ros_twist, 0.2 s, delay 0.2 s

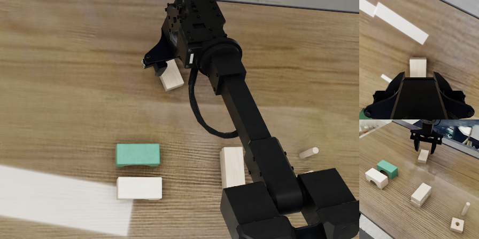R 399 64 41, 1 1 -100, 36 -93 -1, 43. Camera 150 199 725, 23 -20 -95, -4 -98 19

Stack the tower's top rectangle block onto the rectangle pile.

twist: {linear: {x: 0.002, y: -0.001, z: -0.002}, angular: {x: 0.00, y: 0.00, z: 0.00}}
gripper: {position: 0.043}
